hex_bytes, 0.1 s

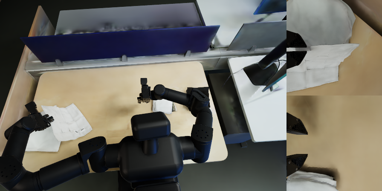R -3 1186 556, -8 98 19, 99 7 8, 43. L -634 1065 359, -25 91 33, 81 0 59, 9. Camera 1289, -1 89 46, 100 1 0

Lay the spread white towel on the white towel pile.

82B8A68237C880782B98086277D81C800800800FFF
